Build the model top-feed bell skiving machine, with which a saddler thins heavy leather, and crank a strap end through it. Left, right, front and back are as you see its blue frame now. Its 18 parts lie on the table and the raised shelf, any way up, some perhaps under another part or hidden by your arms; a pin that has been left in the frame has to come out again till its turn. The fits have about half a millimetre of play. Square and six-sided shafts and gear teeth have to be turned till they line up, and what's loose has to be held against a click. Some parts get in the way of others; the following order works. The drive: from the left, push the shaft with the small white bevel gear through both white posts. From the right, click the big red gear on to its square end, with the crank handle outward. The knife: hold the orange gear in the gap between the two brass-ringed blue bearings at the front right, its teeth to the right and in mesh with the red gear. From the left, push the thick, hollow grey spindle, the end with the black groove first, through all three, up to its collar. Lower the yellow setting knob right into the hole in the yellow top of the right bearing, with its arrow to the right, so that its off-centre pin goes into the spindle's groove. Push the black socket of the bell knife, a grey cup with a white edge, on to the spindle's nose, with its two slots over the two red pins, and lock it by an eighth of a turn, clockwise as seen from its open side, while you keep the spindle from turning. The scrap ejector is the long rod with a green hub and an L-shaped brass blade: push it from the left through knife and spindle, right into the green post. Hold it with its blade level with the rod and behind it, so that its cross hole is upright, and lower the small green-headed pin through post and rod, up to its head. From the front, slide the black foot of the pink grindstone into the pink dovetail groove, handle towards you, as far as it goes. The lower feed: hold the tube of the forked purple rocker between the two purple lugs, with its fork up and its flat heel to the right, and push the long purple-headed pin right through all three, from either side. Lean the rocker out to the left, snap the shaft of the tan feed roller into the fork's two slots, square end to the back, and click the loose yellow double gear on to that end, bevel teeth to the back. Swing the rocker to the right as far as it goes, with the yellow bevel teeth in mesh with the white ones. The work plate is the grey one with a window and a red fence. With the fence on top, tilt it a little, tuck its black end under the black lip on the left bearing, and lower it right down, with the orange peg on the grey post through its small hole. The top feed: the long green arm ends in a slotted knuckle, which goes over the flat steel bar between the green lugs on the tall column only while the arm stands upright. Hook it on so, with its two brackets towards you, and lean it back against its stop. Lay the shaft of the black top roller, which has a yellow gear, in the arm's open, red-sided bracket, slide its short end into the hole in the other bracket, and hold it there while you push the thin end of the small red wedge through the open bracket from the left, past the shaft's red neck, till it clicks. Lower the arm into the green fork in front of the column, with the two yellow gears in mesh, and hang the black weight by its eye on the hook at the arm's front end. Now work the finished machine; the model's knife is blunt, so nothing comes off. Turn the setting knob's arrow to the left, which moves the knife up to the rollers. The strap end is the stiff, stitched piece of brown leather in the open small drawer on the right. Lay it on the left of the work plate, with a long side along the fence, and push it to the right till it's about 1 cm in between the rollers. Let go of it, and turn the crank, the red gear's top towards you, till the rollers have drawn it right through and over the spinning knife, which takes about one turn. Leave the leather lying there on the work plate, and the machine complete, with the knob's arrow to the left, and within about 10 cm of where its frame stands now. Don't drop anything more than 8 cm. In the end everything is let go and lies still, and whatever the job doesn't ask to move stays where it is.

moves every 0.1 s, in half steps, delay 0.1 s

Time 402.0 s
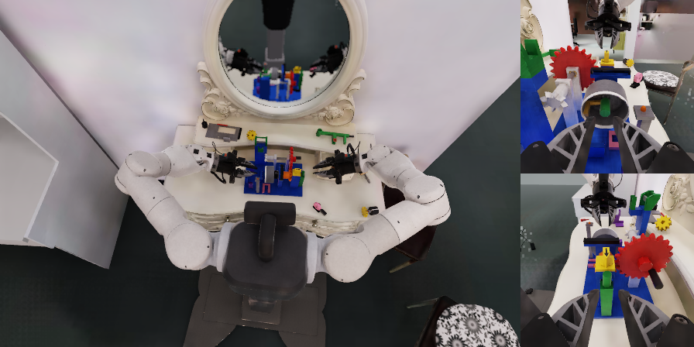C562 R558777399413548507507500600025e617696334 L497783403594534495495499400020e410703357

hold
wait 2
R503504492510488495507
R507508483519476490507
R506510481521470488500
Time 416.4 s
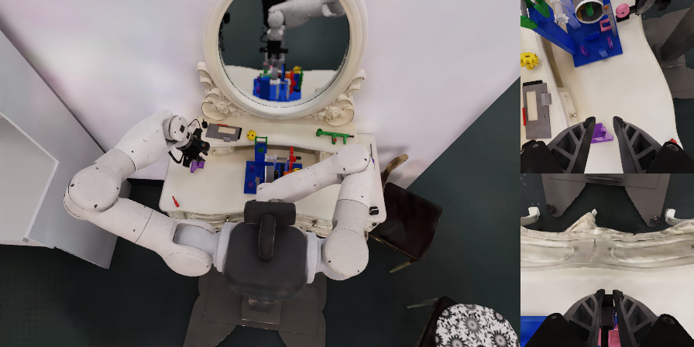C562 R508806373502596527400500505012e575706367 L446754402526596513472520406020e401667323

R496510502 L488504499505502508500
R498506500 L490504497502502506500
L490504499502502506500
L490502501503500508500
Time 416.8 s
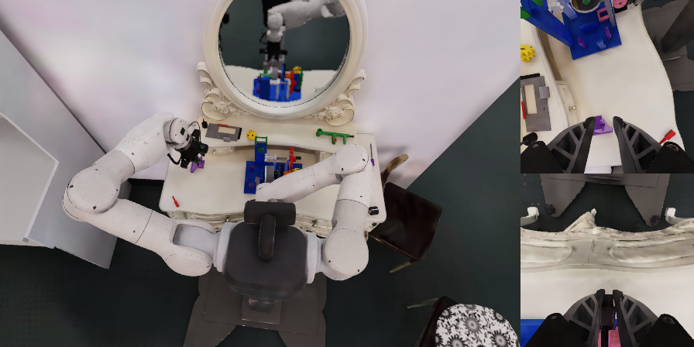C562 R508806374502596527400500506012e574707367 L444755402521597515470521407020e401666322

L490502499503500508500
L490502499502502506500
L490502499500502506500
L492502501502500506500
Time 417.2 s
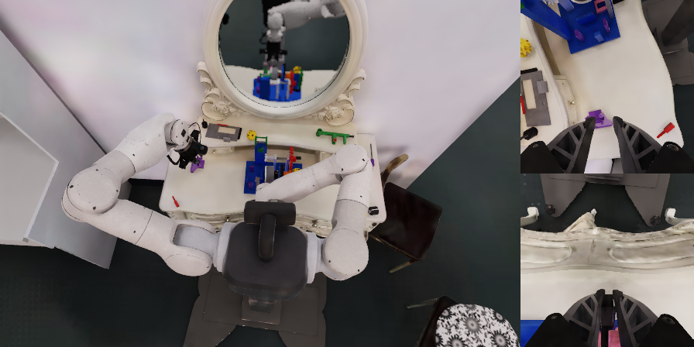C562 R508807374502596527400500505012e574707367 L442755402517597516469521407020e401665322

L492502499502500506500
L492504499502502506500
L490502499502502506500
L490502499
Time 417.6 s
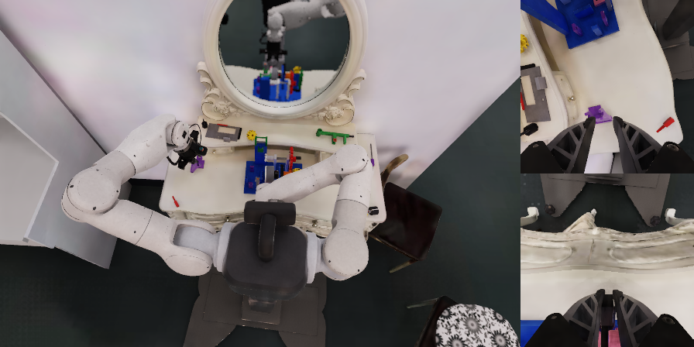C562 R508807374502596527400500505012e574707367 L440756402514597518468521408020e402665321

L490502501502500506500
L492504501502502506500
L496502498
hold
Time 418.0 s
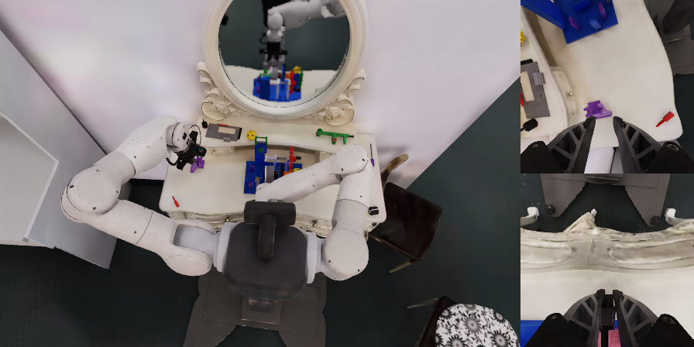C562 R508807374502596527400500505012e574707367 L438756402511598519467521408020e402664321

hold
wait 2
R500498500494500500490
R498496500490500499490
R498496504494502500490
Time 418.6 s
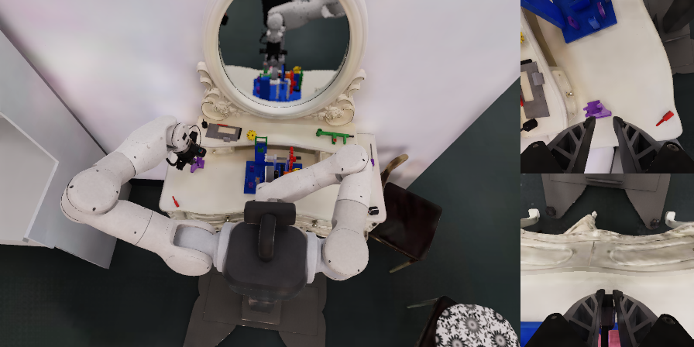C562 R508807373502597524400501504012e574707367 L438756402511598519467521408020e402664321

R498496504
R500498502
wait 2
R502500504502502502490
R502500506504502502490
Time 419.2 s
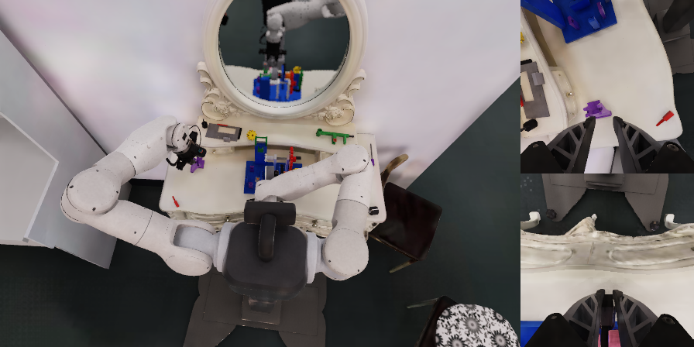C562 R507806374501597524400500505012e575707367 L438756402511598519467521408020e402664321

R504500504
R502500500
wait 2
R500500502
R500500504
R500500506
R501500508
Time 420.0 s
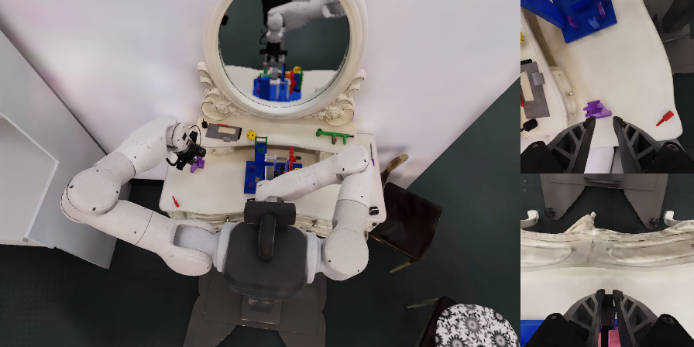C562 R508807375501597525400500506012e575707367 L438756402511598519467521408020e402664321

R501500508
R503500508
R502500506
R502500506
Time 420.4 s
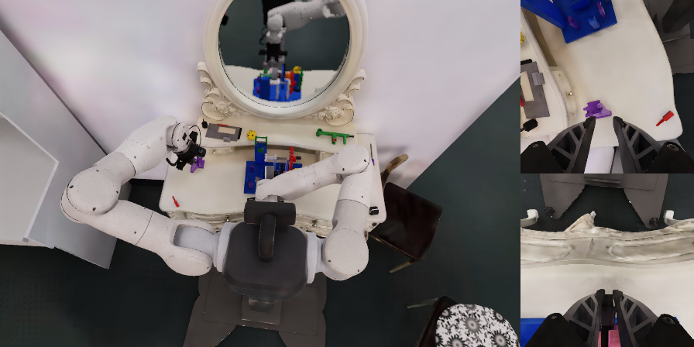C562 R508807376501597525400500505012e575707367 L438756402511598519467521408020e402664321

R501500508
R501500508
R503500508
R503500510
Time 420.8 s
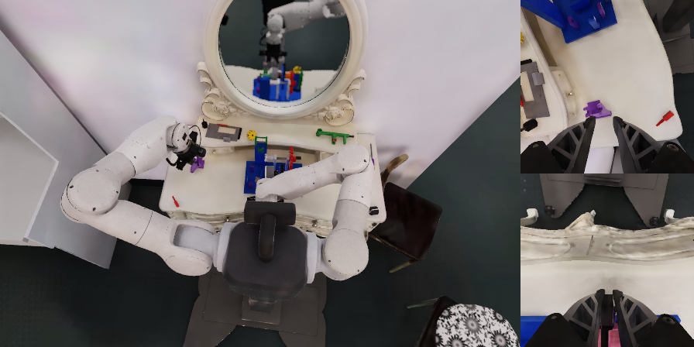C562 R508807377501597525400500505012e575706367 L438756402511598519467521408020e402664321

R503500508
R503500508
R501498510
R501498510
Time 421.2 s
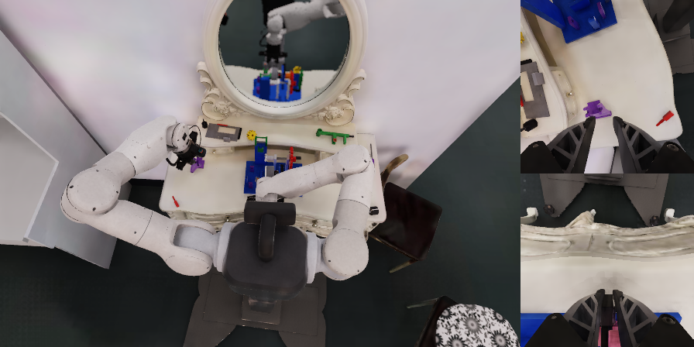C562 R508807378501597525400500505012e575706367 L438756402511598519467521408020e402664321

R501500510
R501500510
R503500512
R503500512
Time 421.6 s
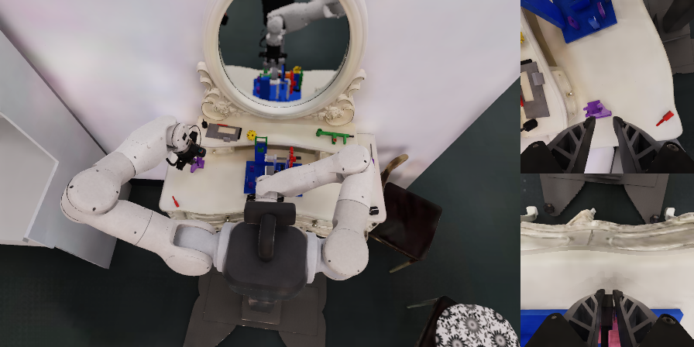C562 R508807380501597525400500505012e576706367 L438756402511598519467521408020e402664321

R503498512
R501498510
R501498510
R501498510
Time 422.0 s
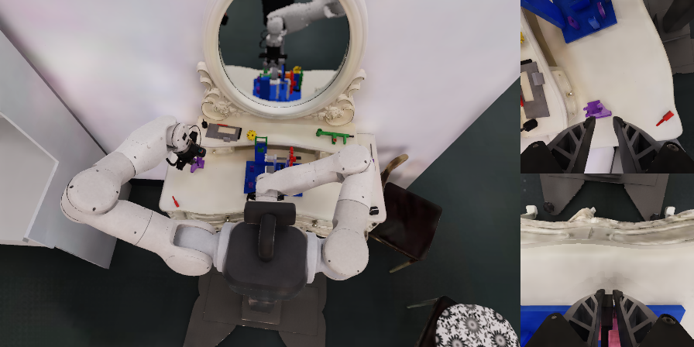C562 R508807382501597525400500505012e576706366 L438756402511598519467521408020e402664321

R503498510
R503498512
R501498512
R501498512
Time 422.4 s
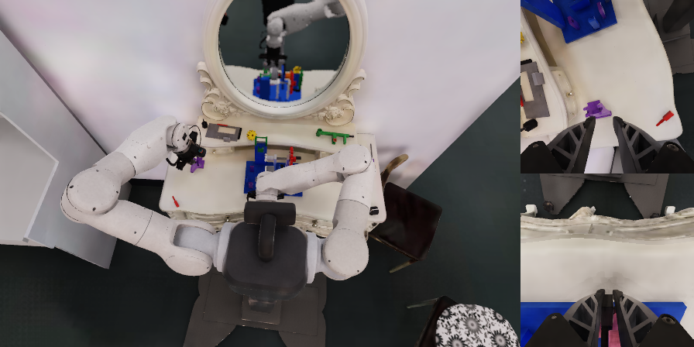C562 R508807383501597525400500505012e576706366 L438756402511598519467521408020e402664321

R503498510
R503498510
R503498510
R503498508
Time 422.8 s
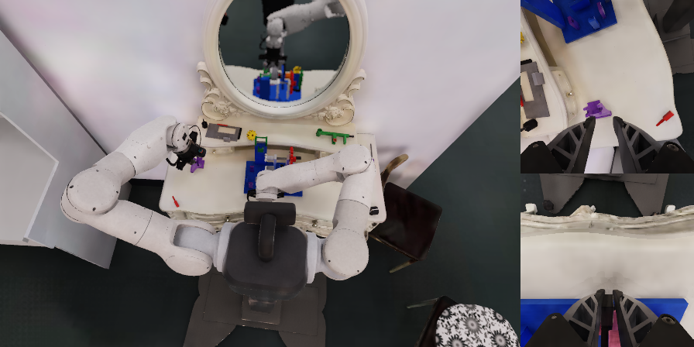C562 R508807385501597525400500505012e576706366 L438756402511598519467521408020e402664321

R503498508
R503498510
R503498510
R503498510
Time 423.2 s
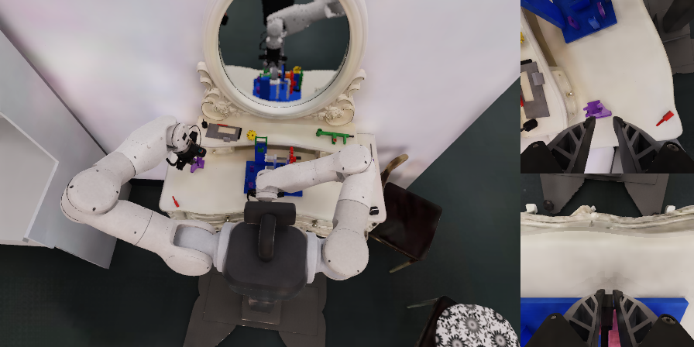C562 R508807385501597524400500505012e576706366 L438756402511598519467521408020e402664321

R500500500500500500490
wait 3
R500500502
R500500504
R500500506
R501500508
R501498508
R500500500
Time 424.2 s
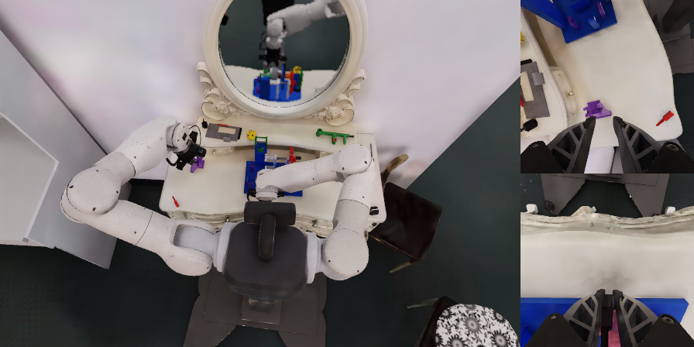C562 R508807385501597523400500504012e576706366 L438756402511598519467521408020e402664321

hold
hold
hold
R500500502500500500514
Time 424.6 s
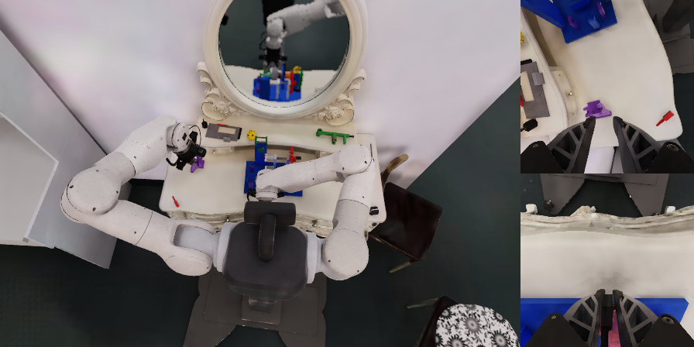C562 R508807385501597524400500505012e576706366 L438756402511598519467521408020e402664321

R500500500500500500514
R500500500500500500511
hold
hold
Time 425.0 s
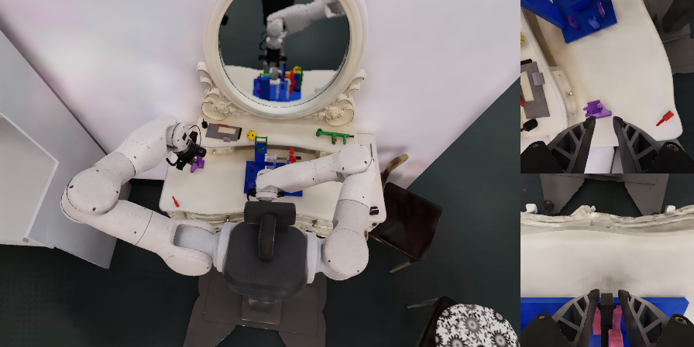C562 R508807385501597524400500505024e576705366 L438756402511598519467521408020e402664321

hold
R500480494
R499460490
R497434488
R499420484
R497448492
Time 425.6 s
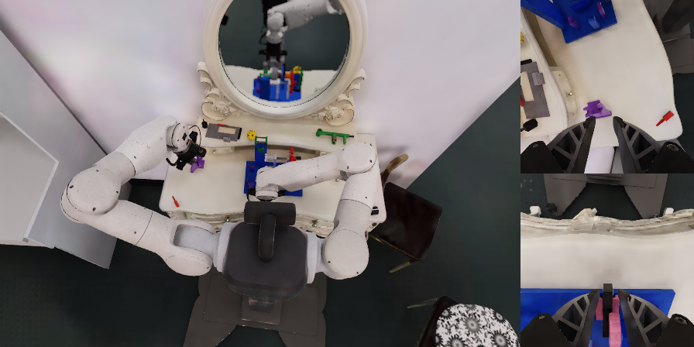C562 R508796382501597523400500505024e578701366 L438756402511598519467521408020e402664321

R498482500
hold
hold
L489478517494494497540
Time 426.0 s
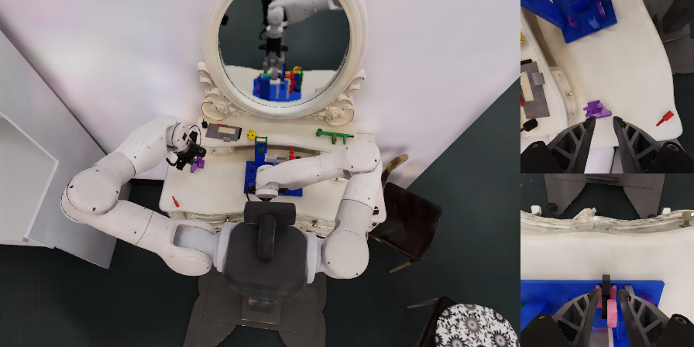C562 R508793382501597524400500505024e579698365 L438756402511598519467521408020e402664321

L481454532487488493540
L472442546487484493531
L472444544487484493511
L482466530492490495500
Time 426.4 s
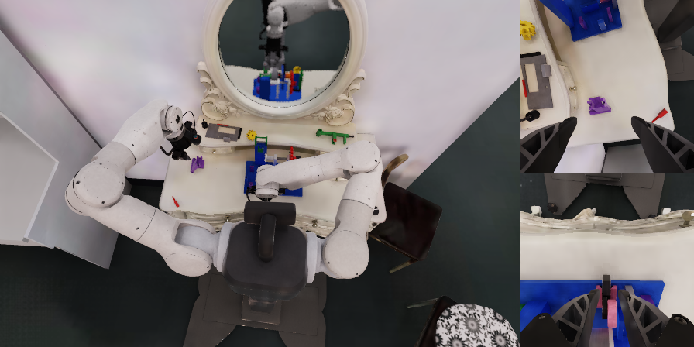C562 R508793382501597524400500505024e579698365 L434746408515598510476513404063e405663325

L493488515
hold
hold
hold
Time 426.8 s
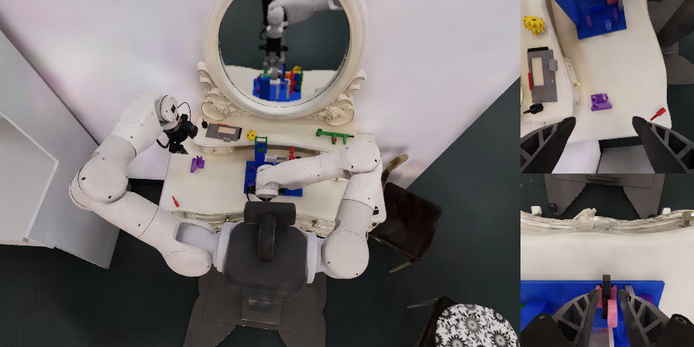C562 R508793382501597524400500505024e579698365 L433745410515598509478513403063e406663329

L500504502e500502504
L499518512498500498500e499510518
L498536526496498496500e501522536
L495556537494496497500e500536552
L493574541492494495500e499548560
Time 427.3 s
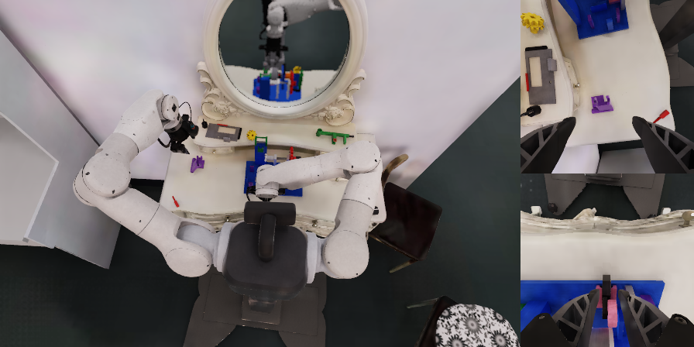C562 R508793382501597524400500505024e579698365 L433751414517598506479510403063e407667335

L489588539489492493500e499560562
L485600535489490493500e499568560
L480608528489488493500e500574554
L475610518488486495500e500576546
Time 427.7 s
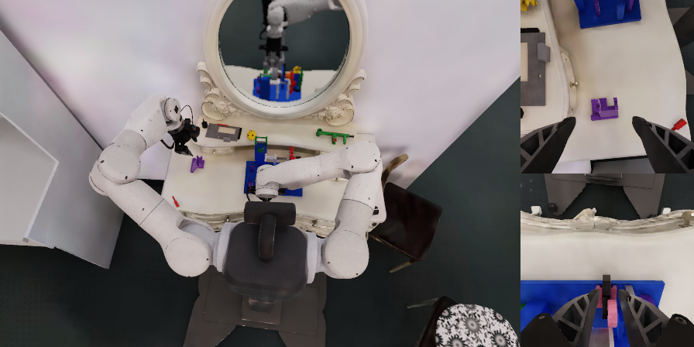C562 R508793382501597524400500505024e579698365 L432768420521598501484504401063e407678345

L471604508490486495500e499574536
L472590500492488497500e498564524
L476570496492490499500e499550516
L486542499496494498500e501532510
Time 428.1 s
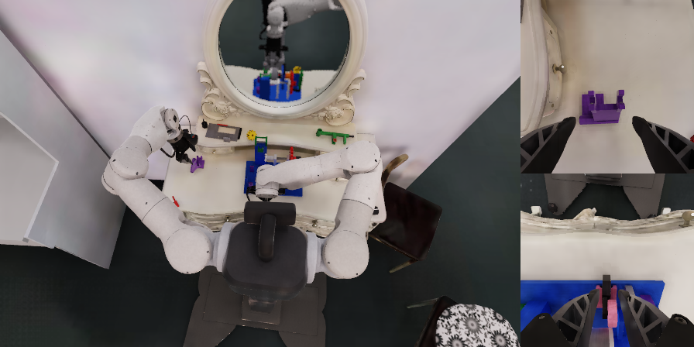C562 R508793382501597524400500505024e579698365 L427788422525597495492497400063e406691352

L490518501e500512504
L496502502
hold
hold
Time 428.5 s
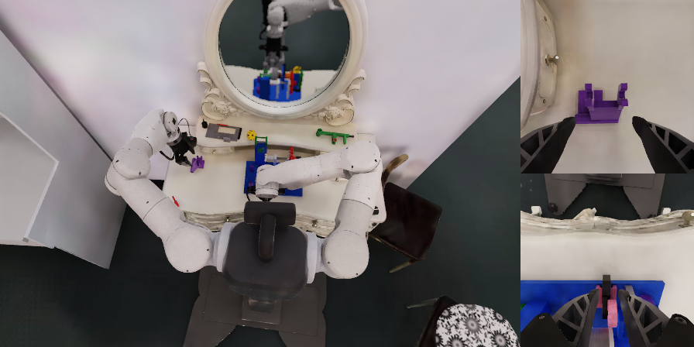C562 R508793382501597524400500505024e579698365 L426791422525597495494496400063e407694353

hold
L504520498500498502500
L508538495
L507544489498498504500
L503526492
L503520494
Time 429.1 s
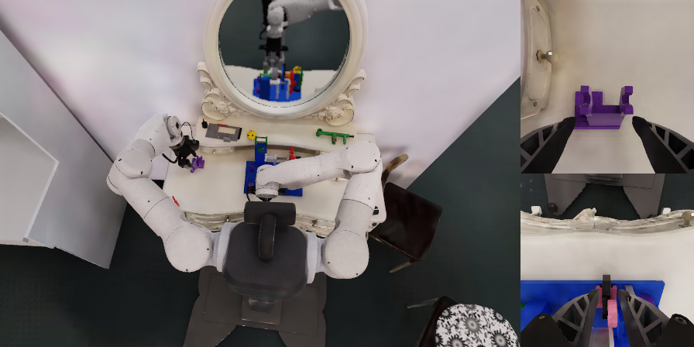C562 R508793382501597524400500505024e579698365 L427798421524597495496496400063e407696354

L504522498
L504524496
L502514500
L500510500
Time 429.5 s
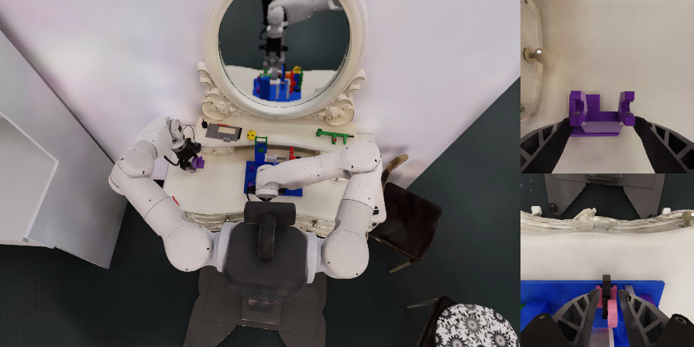C562 R508793382501597524400500505024e579698365 L428801420523597495496496400063e408697355

L502510502
L502510500
L504510500
L502510500
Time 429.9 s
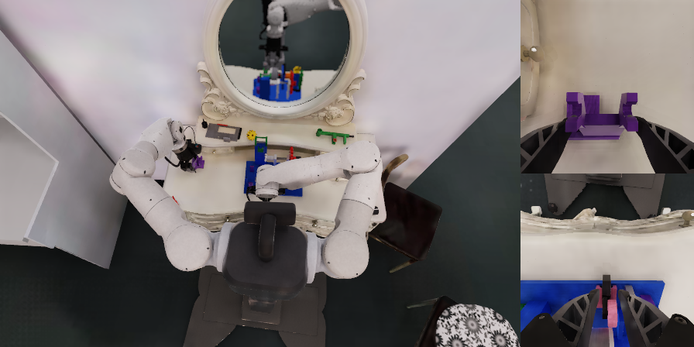C562 R508793382501597524400500505024e579698365 L428803420523597495496496400063e408698355

L502510500
L502506500
hold
L502500502500498500460
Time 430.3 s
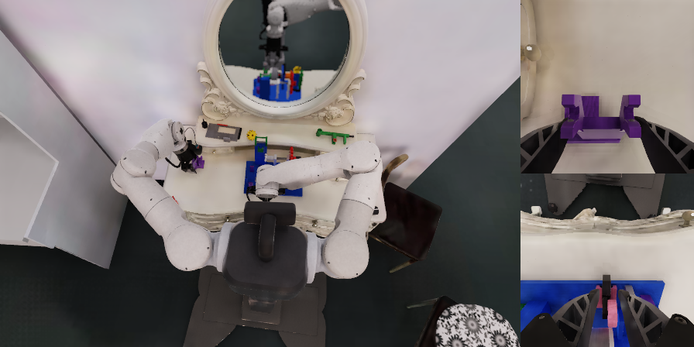C562 R508793382501597524400500505024e579698365 L428804420523597495496496400063e408699356

L502500500500498500460
L500502500500500500460
L500502500500500500460
L500502500500500500460
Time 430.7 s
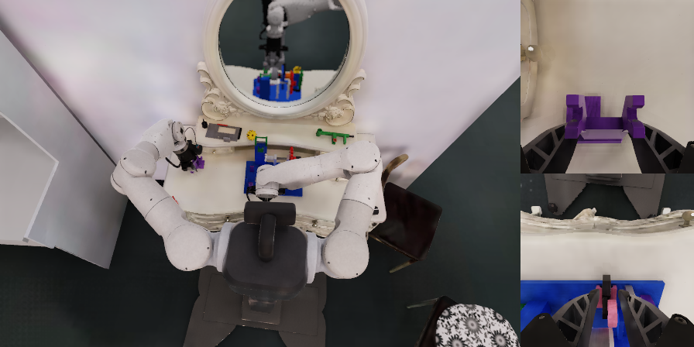C562 R508793382501597524400500505024e579698365 L428804420523597495496496400045e408699356

L500502500500500500460
hold
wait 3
R512496501500500500511 L500494498
R522492500500500500511 L500488498
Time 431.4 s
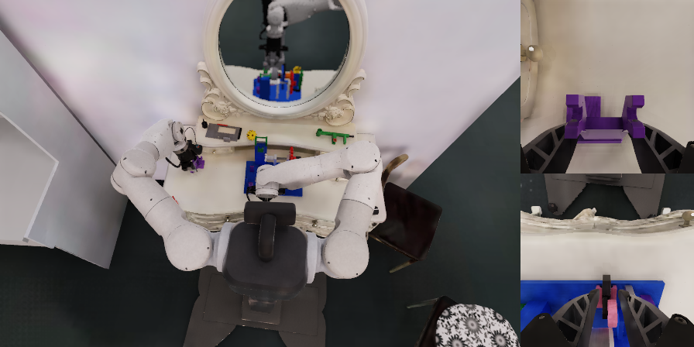C562 R509793382501597524400500505026e579698365 L428804420523597495496496400045e408699356

R528492502502500500507 L498482500
R528492502 L498480500
R528494502 L498480500
R528492504 L498482498
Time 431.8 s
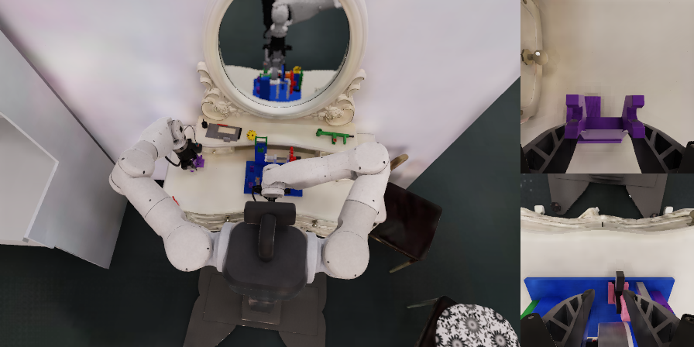C562 R514791382501597524400500505035e584696363 L429801420523597495496496400045e408697355

R528492504 L498482498
R524494504 L498484498
R524494502502500500500 L500482498
R526492502 L500482496502502500490
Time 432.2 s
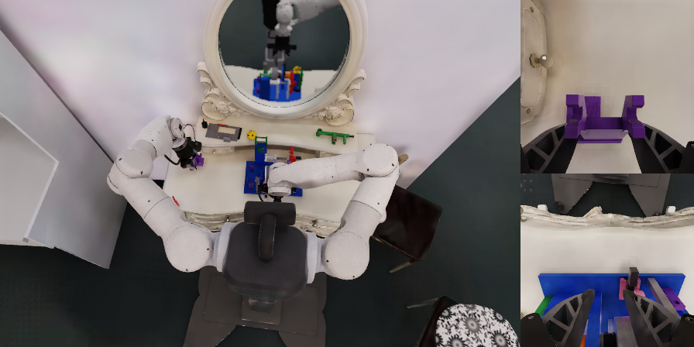C562 R520790383501597525400500505035e590695359 L429798420523597495496496400045e407695354

R528492502 L500480496
R528492504502500500500 L500480496
R528494504 L502480498500500502490
R528494502502500500500 L500480496502502502490
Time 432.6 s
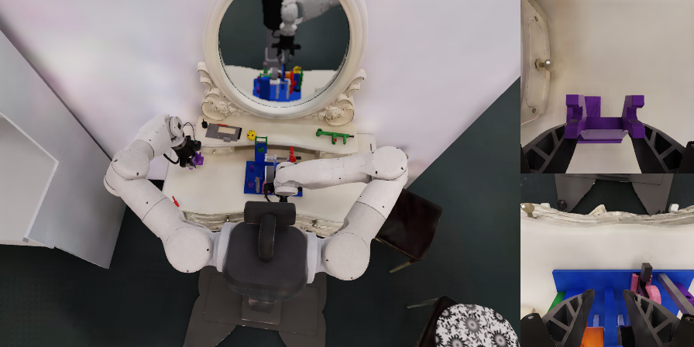C562 R526788383501597526400500505035e595693356 L429794420523597496496497400045e406693352

R528492502 L502480496
R524492502 L500484496
R524494504502500500500 L501480494502502502490
R526494504 L503476490504504504490
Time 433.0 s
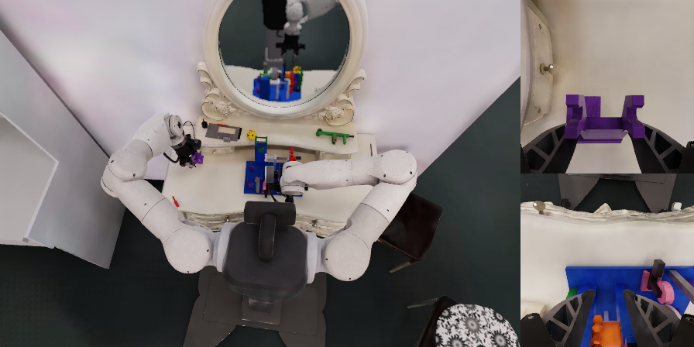C562 R531787384501596527400500506035e600692352 L429791419522597497494498400045e404691350

R528492502502500500500 L507474487504506504490
R528492502 L507476487504506502490
R528492502 L505476488504504502490
R528492504502502500500 L505476490506504503490
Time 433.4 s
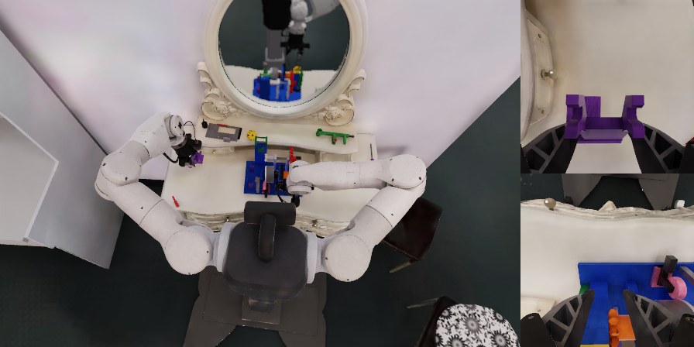C562 R537785384501596527400500506035e605691347 L430786416520598500491501400045e402689346

R528492504 L507476489506506503490
R524494500 L507478489504504502490
R524494502 L505478490504504502490
R526494502502500500500 L505478488504506502490
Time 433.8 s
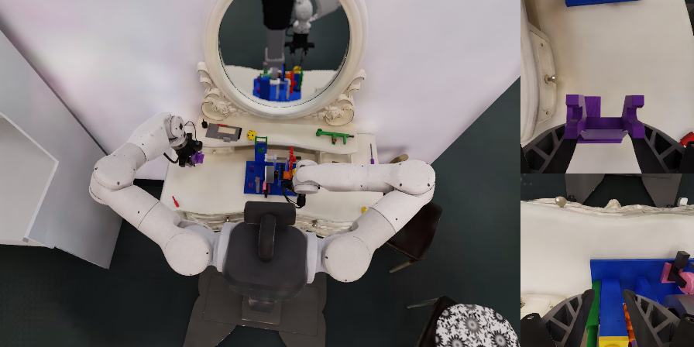C562 R541784384502596528400500507035e609691343 L431782415519598502488505401045e400687343

R528492504 L507476487504506502490
R528492502 L507476487504504504490
R528492504502500500500 L507476487504504504490
R528492504 L507476487504506502490
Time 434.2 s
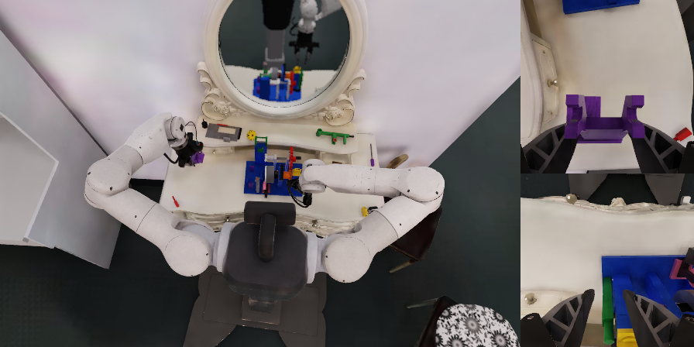C562 R548782385502596530400500507035e613691337 L433777412517598505484508402045e398685338

R528492502502500500500 L505476488504506502490
R524494502 L505478490504504502490
R524496502 L505478490504504504490
R526494504502500500500 L505478488504504504490
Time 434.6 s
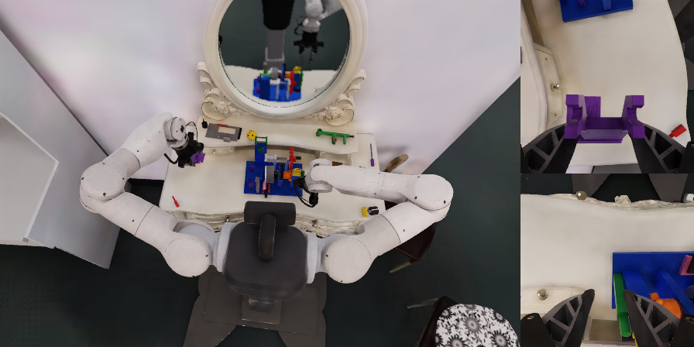C562 R552781385502595530400500507035e617692332 L434774411516598507481510402045e396684335

R528494504 L507476487506506501490
R528494504 L507476487506506501490
R528494504502500500500 L507476487504504504490
R529494506 L507476487504504504490
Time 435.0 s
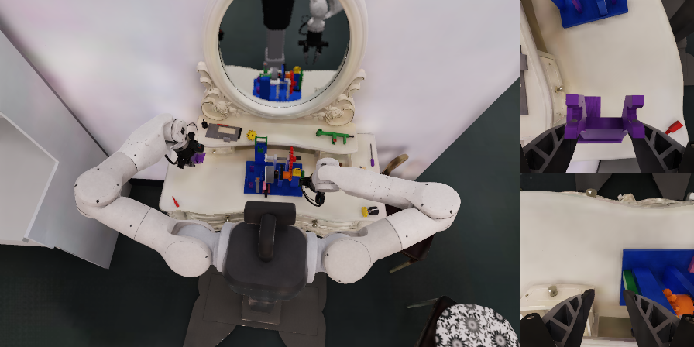C562 R559779386502595532400500507035e620693326 L435768408514598511477514404045e394684331

R528494504502502502500 L507476487504506502490
R524494504 L505480488504506502490
R525498506 L505480490504504502490
R527500508 L507478487504504504490
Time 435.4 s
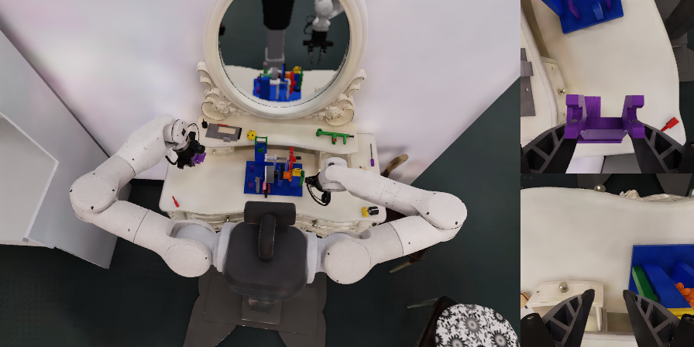C562 R563778387502595532400499508035e623695320 L436765406513598513474516405045e393684328

R529500510502500500500 L507476487506506503490
R529500510 L507476487506506501490
R529500510 L505476488504504502490
R531500509502502500500 L505474490504504504490
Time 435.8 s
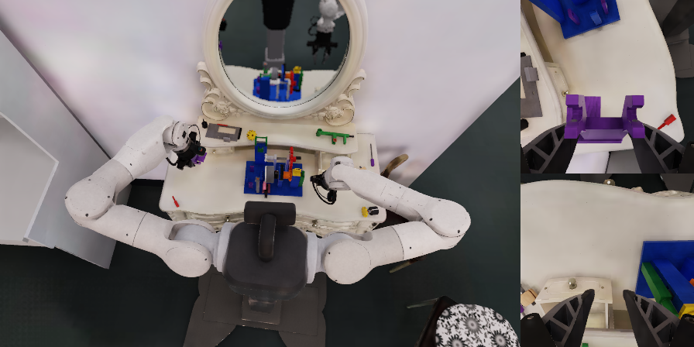C562 R569778388502594533400499507035e624697316 L437760404512598516470519406045e392684324

R531500509 L507476489506506503490
R525502506 L507480489504504502490
R523504510 L503490494
R525506512502500500500 L500496498
